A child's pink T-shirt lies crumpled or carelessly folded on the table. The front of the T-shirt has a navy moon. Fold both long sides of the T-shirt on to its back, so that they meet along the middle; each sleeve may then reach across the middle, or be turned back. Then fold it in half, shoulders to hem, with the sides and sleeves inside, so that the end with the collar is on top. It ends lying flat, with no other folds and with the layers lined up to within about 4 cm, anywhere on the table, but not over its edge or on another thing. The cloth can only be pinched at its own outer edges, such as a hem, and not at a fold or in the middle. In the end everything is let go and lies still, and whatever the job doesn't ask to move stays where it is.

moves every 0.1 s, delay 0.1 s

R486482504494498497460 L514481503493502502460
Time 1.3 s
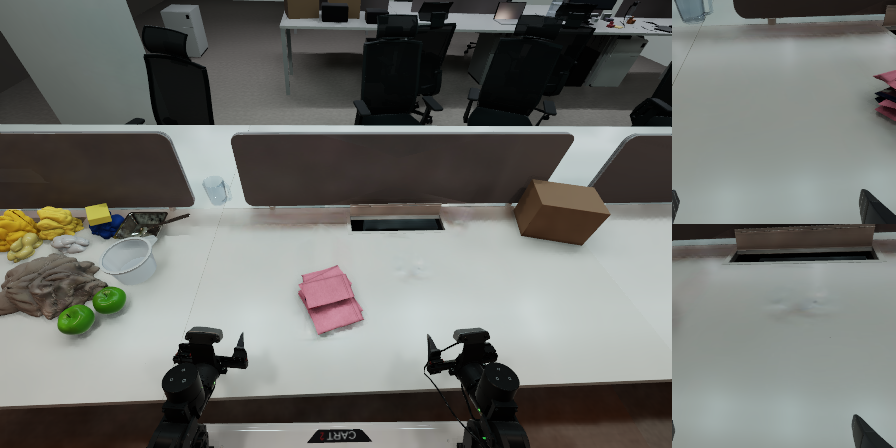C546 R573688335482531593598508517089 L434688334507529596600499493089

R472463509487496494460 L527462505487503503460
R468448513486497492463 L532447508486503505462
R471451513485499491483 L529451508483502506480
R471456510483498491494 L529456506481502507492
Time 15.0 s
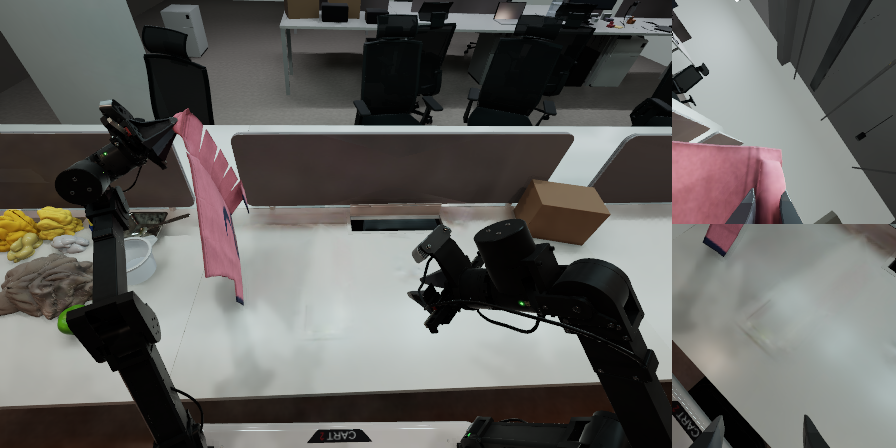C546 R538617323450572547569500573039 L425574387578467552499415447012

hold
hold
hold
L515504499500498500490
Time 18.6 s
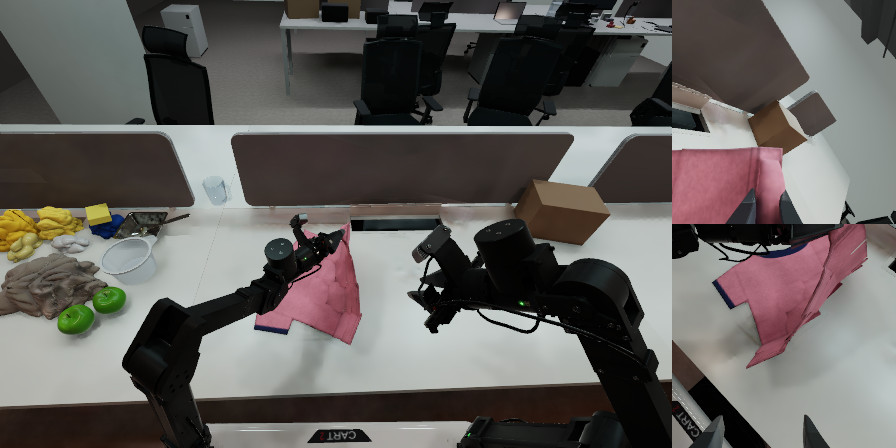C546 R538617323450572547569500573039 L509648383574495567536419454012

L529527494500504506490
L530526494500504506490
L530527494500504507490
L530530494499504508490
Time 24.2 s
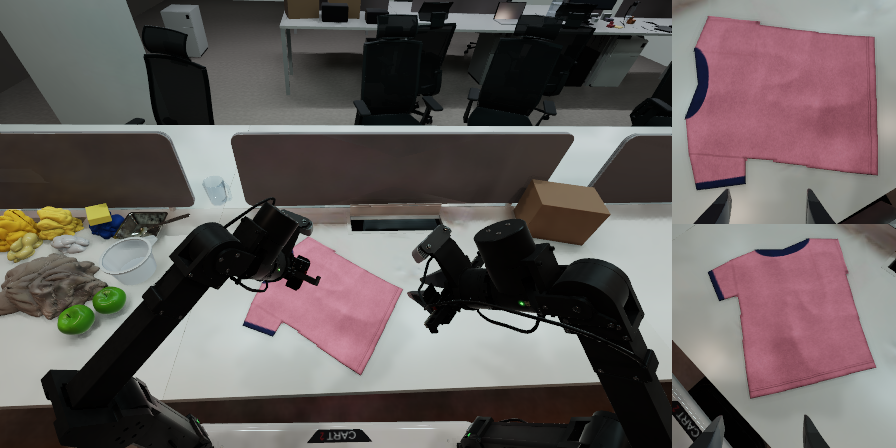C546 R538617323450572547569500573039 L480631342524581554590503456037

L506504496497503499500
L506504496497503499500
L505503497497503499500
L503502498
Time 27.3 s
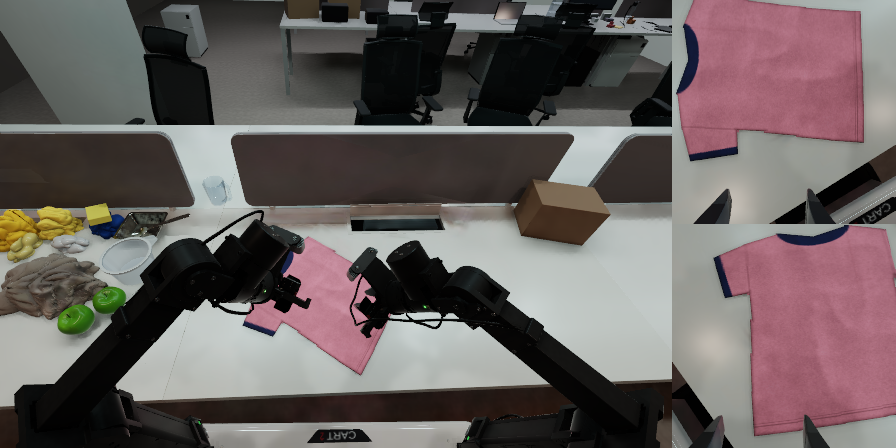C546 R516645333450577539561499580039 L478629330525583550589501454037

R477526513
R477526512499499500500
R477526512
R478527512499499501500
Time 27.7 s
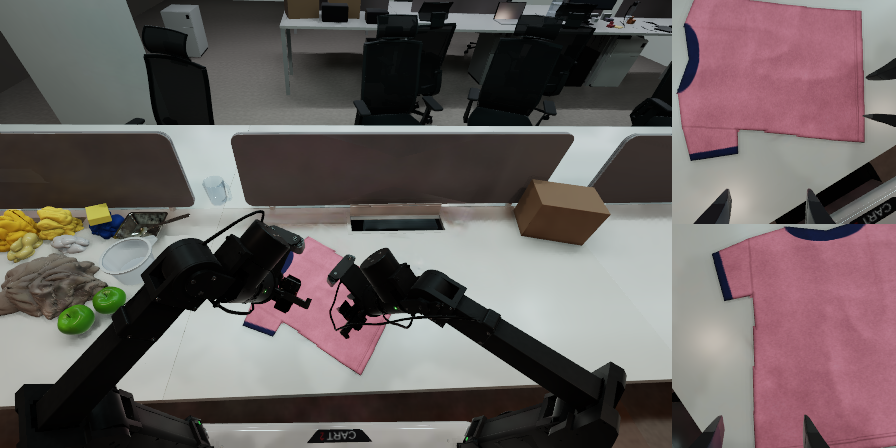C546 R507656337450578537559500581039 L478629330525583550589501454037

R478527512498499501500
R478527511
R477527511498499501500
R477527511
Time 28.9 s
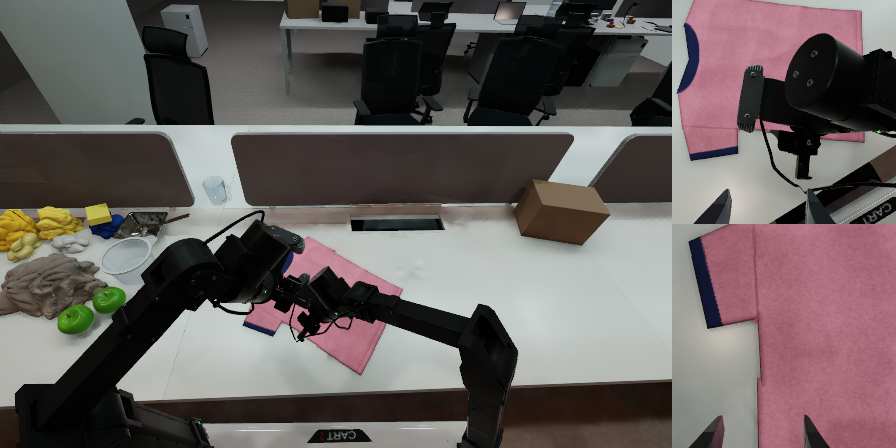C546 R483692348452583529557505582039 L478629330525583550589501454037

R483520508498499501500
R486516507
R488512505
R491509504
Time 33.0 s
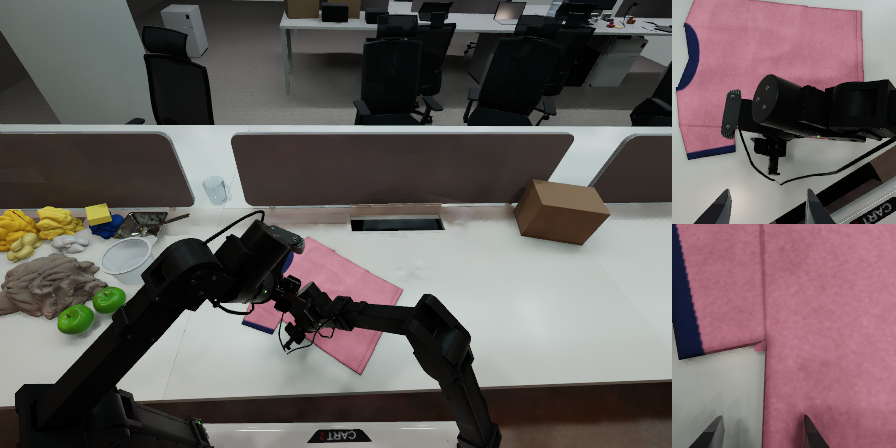C546 R473713350448582525555510583032 L478629330525583550589501454037

R502503500500500499476
R501503499500500500489
R501502499500500500489
R501502500500500500489
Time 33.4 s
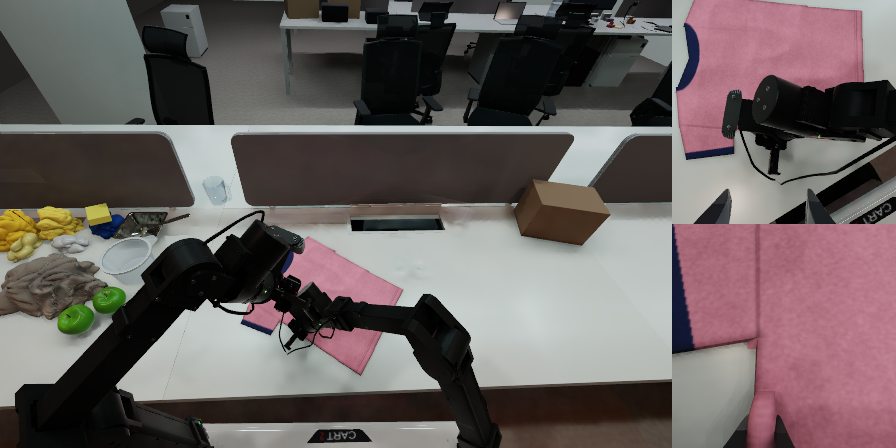C546 R473713351448582525555509583012 L478629330525583550589501454037

hold
hold
hold
R505480501495500501490
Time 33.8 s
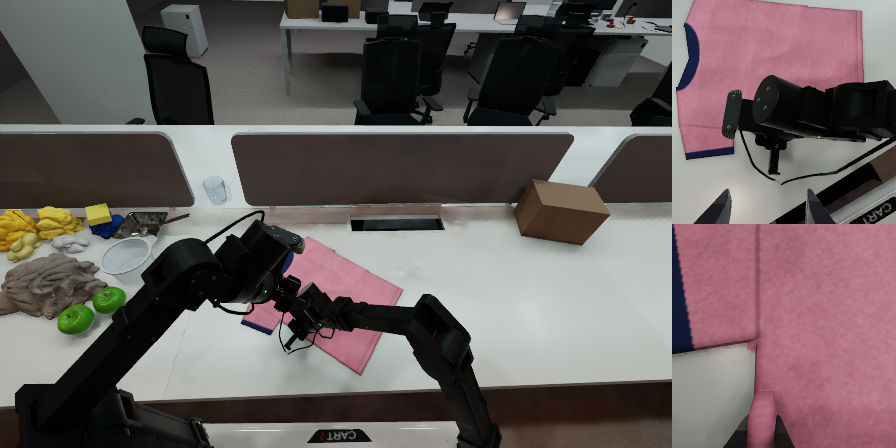C546 R473713351448582525555509583012 L478629330525583550589501454037

R509459504490500503490
R513447510486499507490
R515445518485500510490
R517462520484500510490
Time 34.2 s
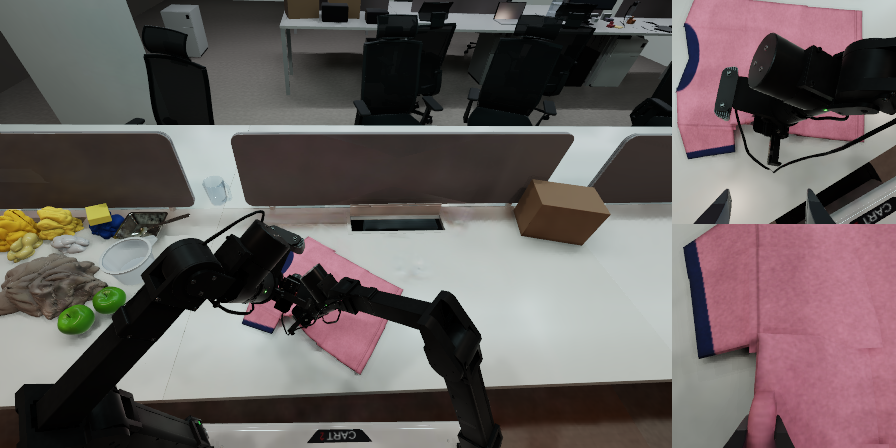C546 R476700354444582515554522581012 L478629330525583550589501454037

R517473520484499509490
R517488521484498510490
R519497522483498512490
R519501525483498512490
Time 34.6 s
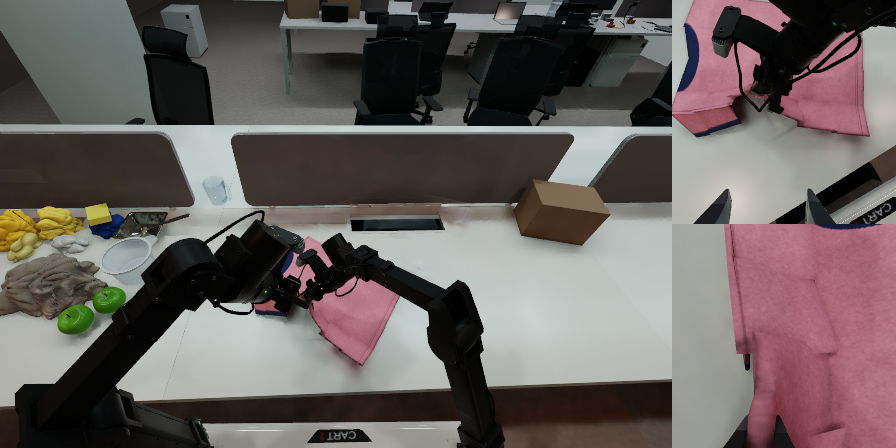C546 R482692363437577502553541574012 L478629330525583550589501454037

R518501526485498512490
R515509520487498511490
R512517516488498510490
R508517511491498508490
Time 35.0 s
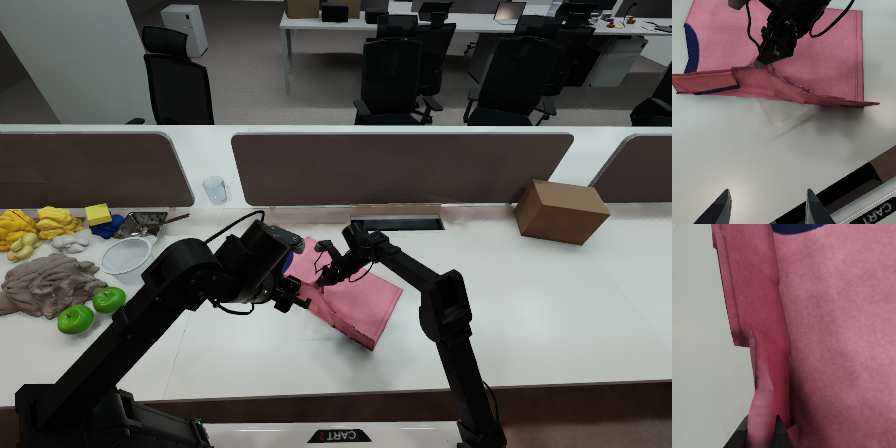C546 R490697375426567487547564561012 L478629330525583550589501454037

R504512506494498507490
R499501501497498505523
R497495499499498504523
R497493499500498503517
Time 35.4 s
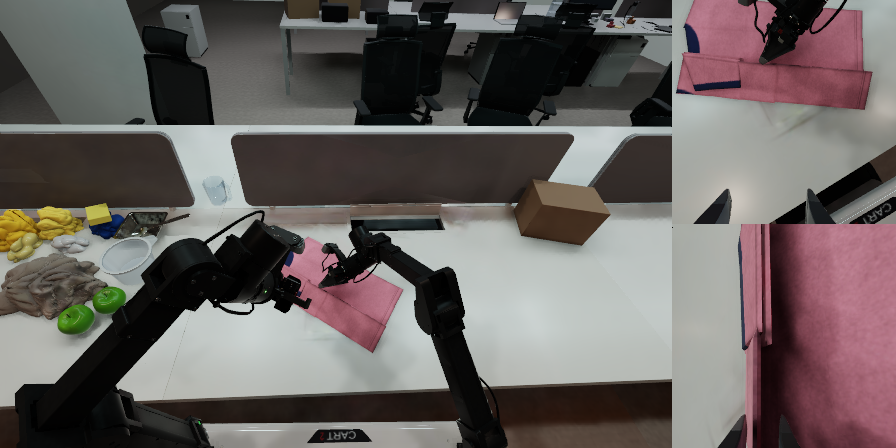C546 R493703378424562482544570556024 L478629330525583550589501454037

R498494499500499503500
R498495498
R497495498
R498494500
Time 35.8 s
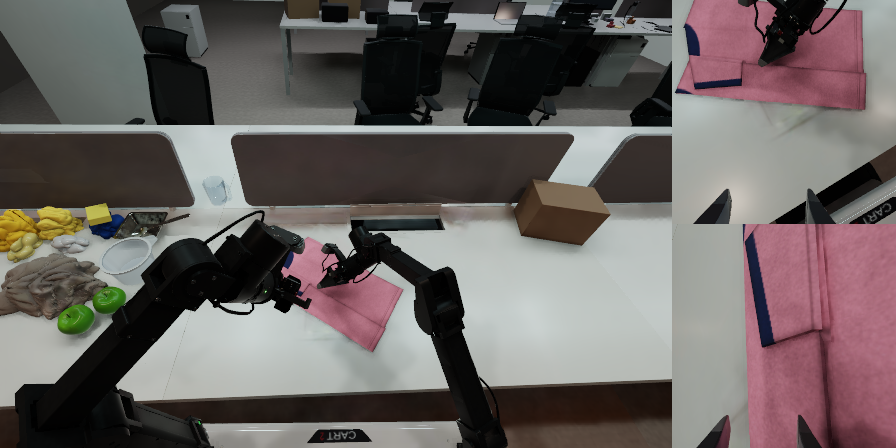C546 R493703378423561481543571556033 L478629330525583550589501454037

R499493501
R499493501
R505479501509499497500
R511465502516499494500
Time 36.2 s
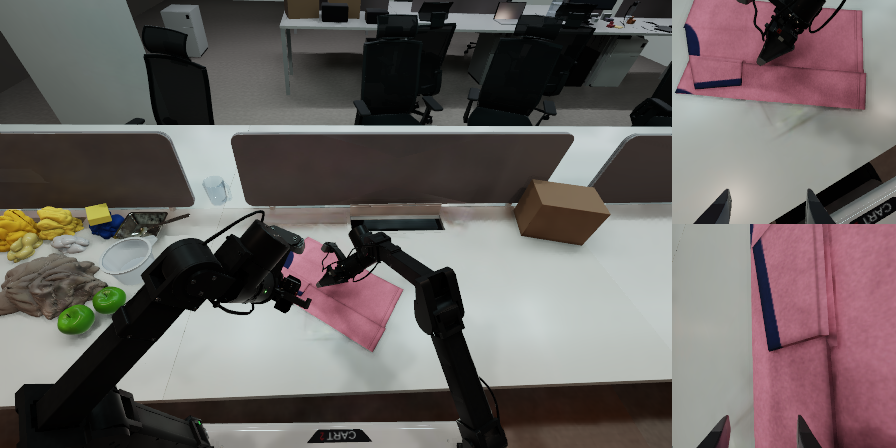C546 R492701378422560481542571557033 L478629330525583550589501454037

R516471507521499491500
R518487510521499490500
R520507520519500487500
R520512529518501487500
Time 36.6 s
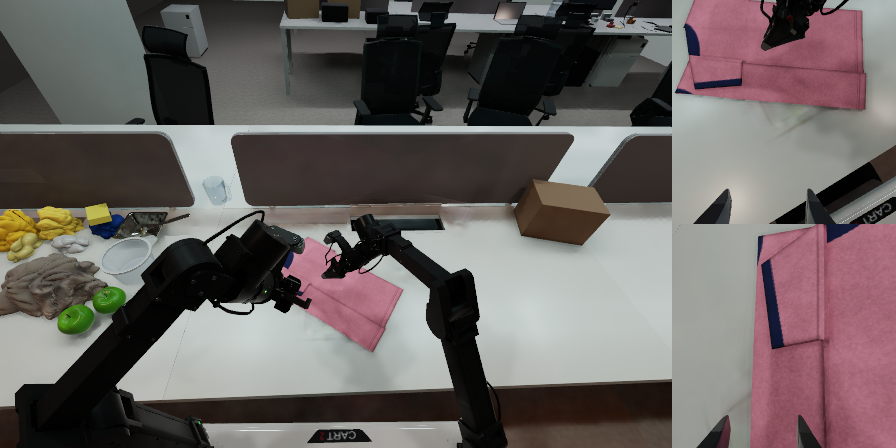C546 R497691381428569495545552573033 L478629330525583550589501454037

R518511536517502488500
R519516539514503489500
R518518536512503489500
R518518534513502488500
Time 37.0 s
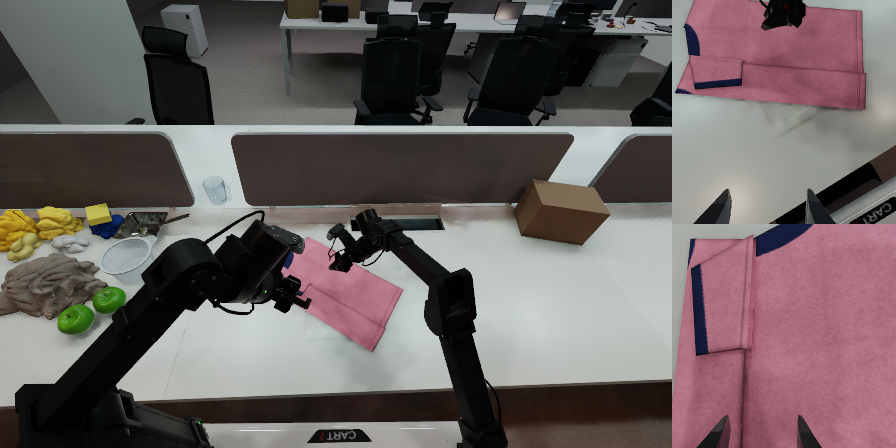C546 R503695393437577511551531580033 L478629330525583550589501454037

R517516532513501488500
R512512523509501491500
R512513517508501492500
R511515515508501492500
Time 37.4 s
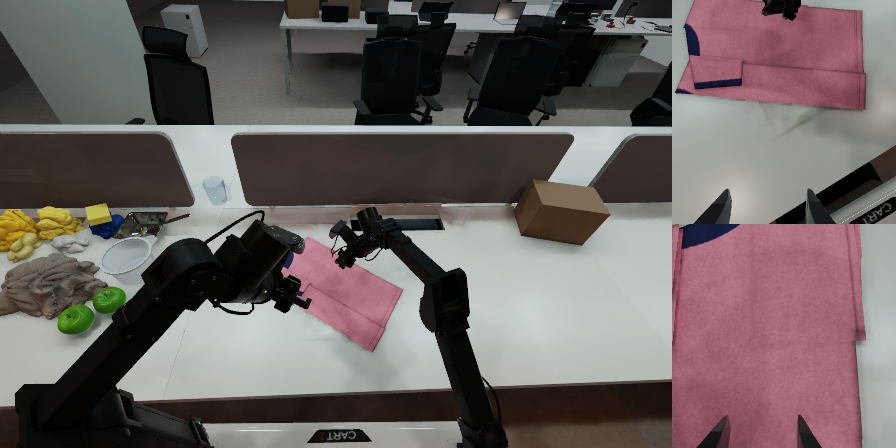C546 R507700402446581522554514583033 L478629330525583550589501454037

R511516515508501492500
R510514513507501493500
R508511510505501494500
R507509508504501495500
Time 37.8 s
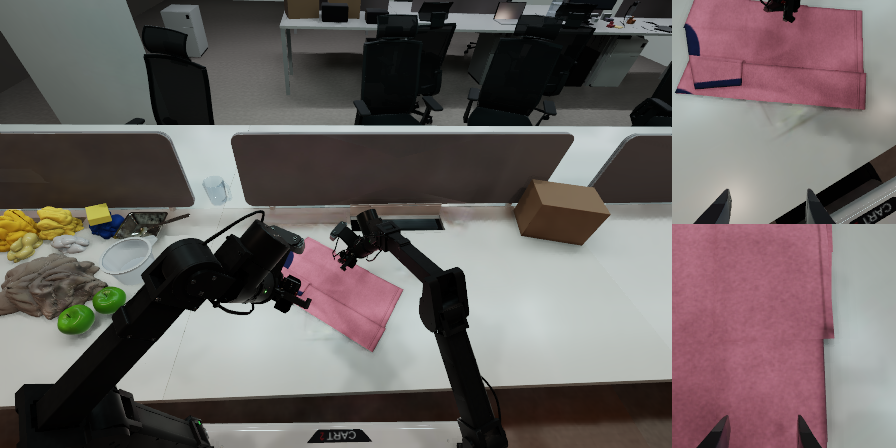C546 R509703406452583529555503584033 L478629330525583550589501454037

R507510507504501496500
R507510507504501496500
R507509507504501495500
R506507507504501496500
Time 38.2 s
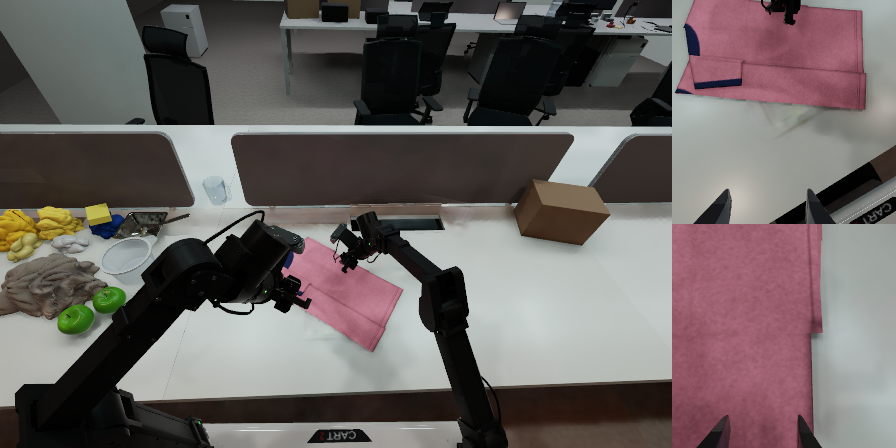C546 R511706408455583532554498584033 L478629330525583550589501454037

R505508506503501496500
R504506504502501497500
R503504503
R503504502
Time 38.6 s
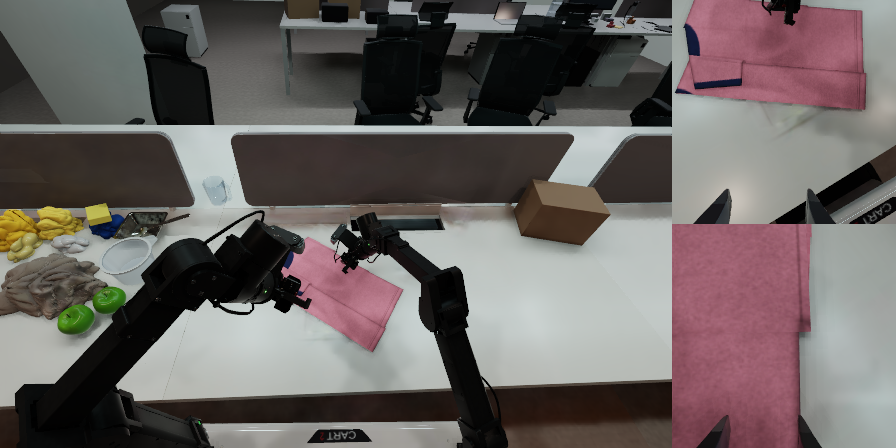C546 R512707409457583534554494584033 L478629330525583550589501454037

R503504502
R503503502
R502502502
R501502501
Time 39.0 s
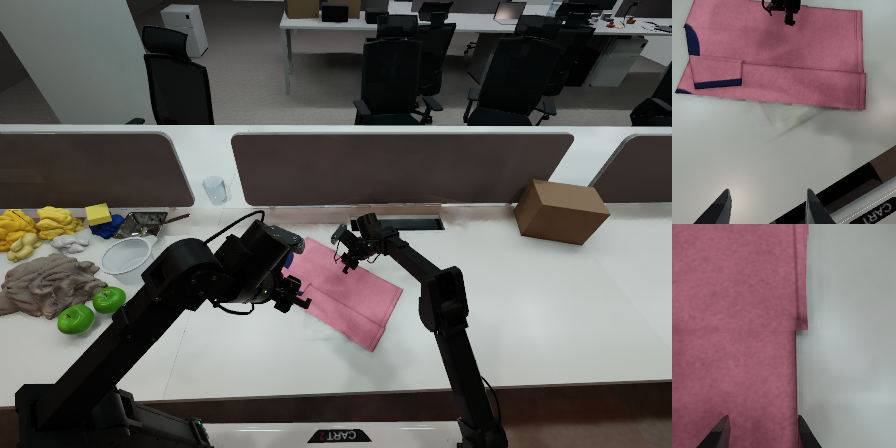C546 R512708410458584535555493583033 L478629330525583550589501454037

hold
hold
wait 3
R502502500
R505504501
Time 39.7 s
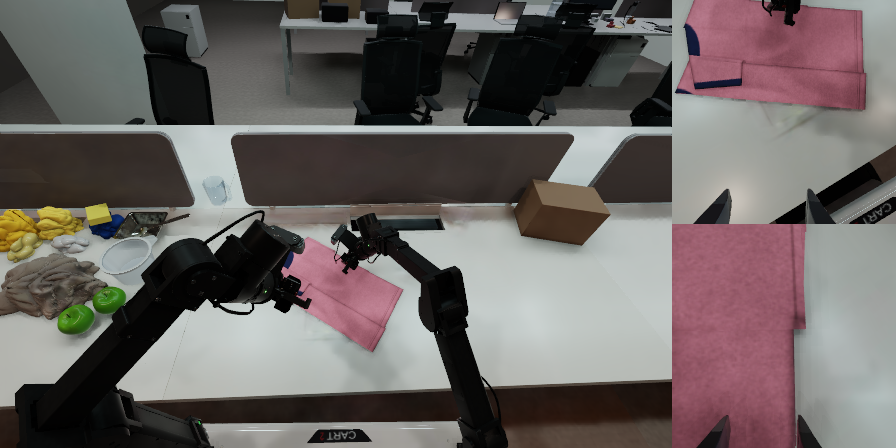C546 R512708410458584535555493583033 L478629330525583550589501454037

R506504502
R507503502
R503502501
R502502500
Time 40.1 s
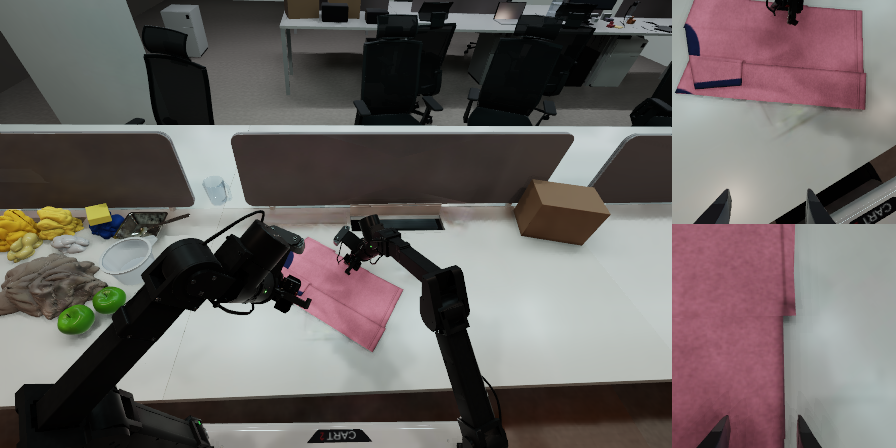C546 R515710410459584535555492583033 L478629330525583550589501454037

R503501501500498501500
R505503501
R506504501
R502502500
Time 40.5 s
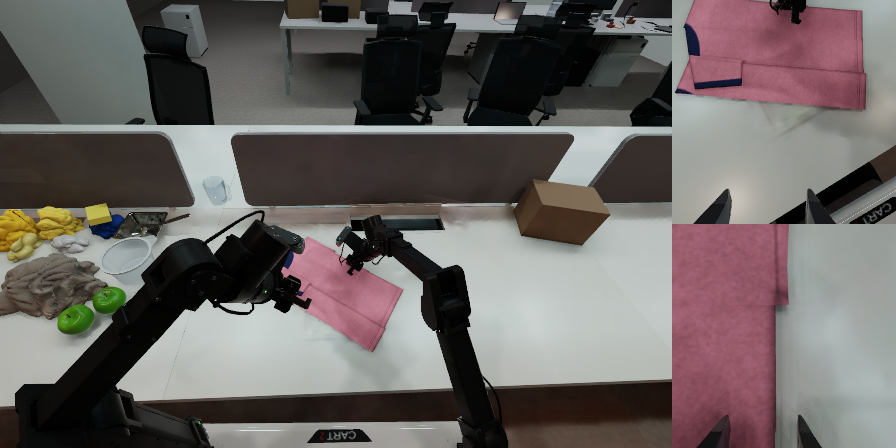C546 R517712411459584535555492583033 L478629330525583550589501454037

R499503499
R498505499
R498505499
R498506500
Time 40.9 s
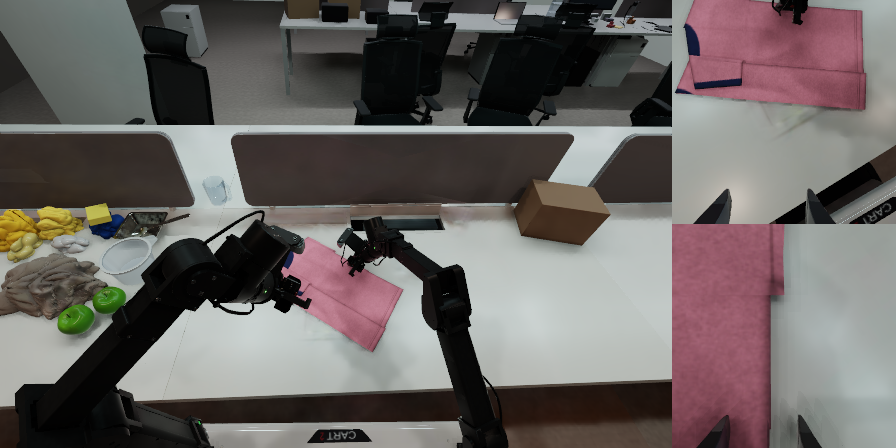C546 R518713411458584535554492584033 L478629330525583550589501454037

R499508499
R499509498
R501512497
R500500500500500500500
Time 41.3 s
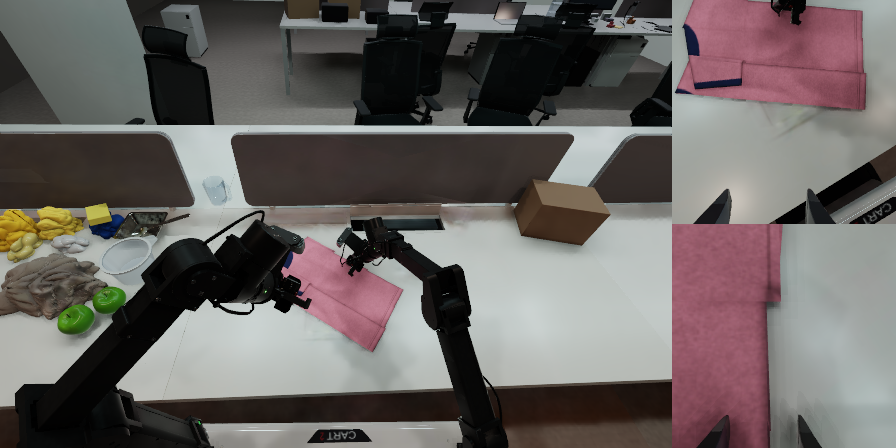C546 R516713412456582536554492584033 L478630330525583550589501454037

R500500500
R501502499
R501502499
R501503498499500500467
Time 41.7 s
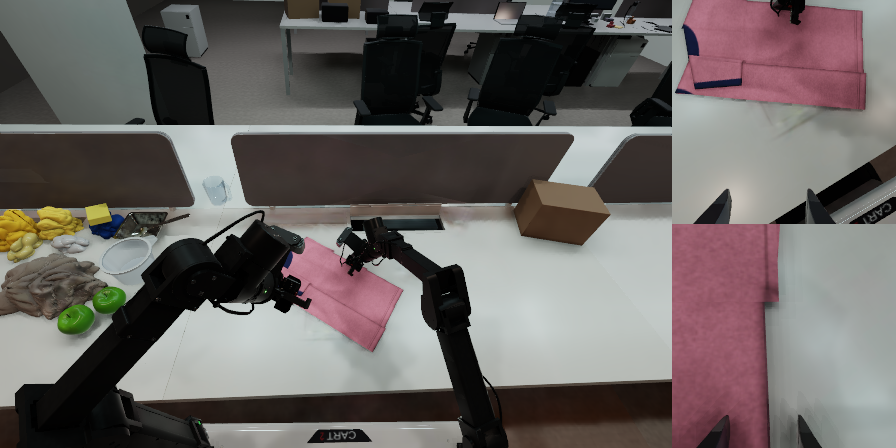C546 R516713412456582537554492584033 L478630330525583550589501454037

R501503498499500500467
R501503499499500500481
R501502498499500499489
R501502499499500499489
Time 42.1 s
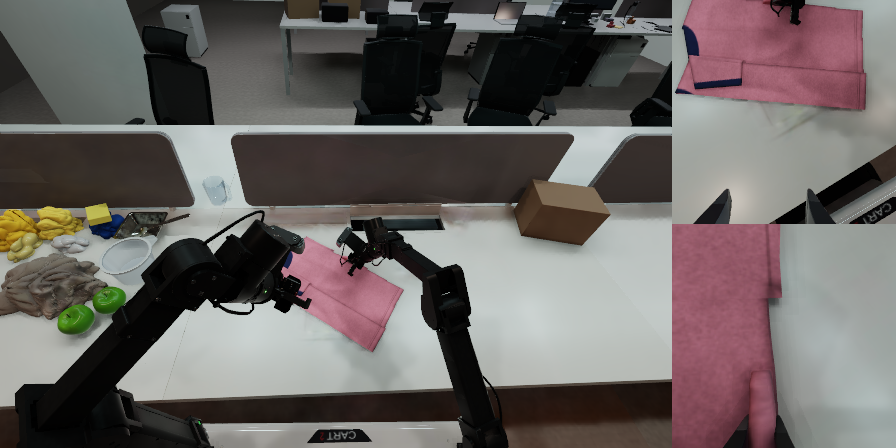C546 R516713412456582537554492584012 L478630330525583550589501454037

R501502499500500500489
R500502499
R501502499
R501502498
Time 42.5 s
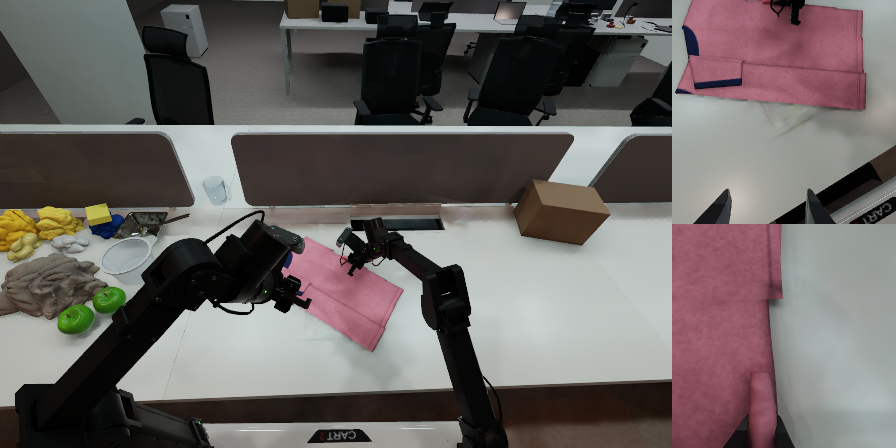C546 R516713412455581537554492584012 L478630330525583550589501454037

R501502498
R501501498
R500502498
R500502498
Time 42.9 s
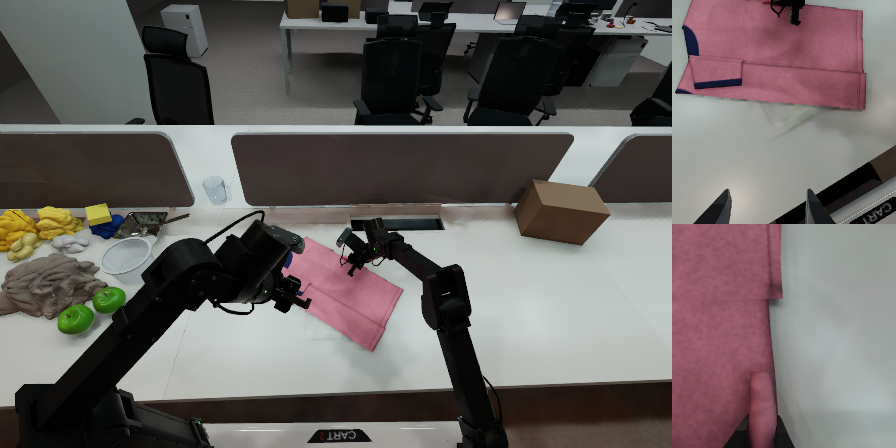C546 R516713412455581537554492584012 L478630330525583550589501454037

R500501499
hold
R501501499
R500501499
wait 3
R499486497502500497490
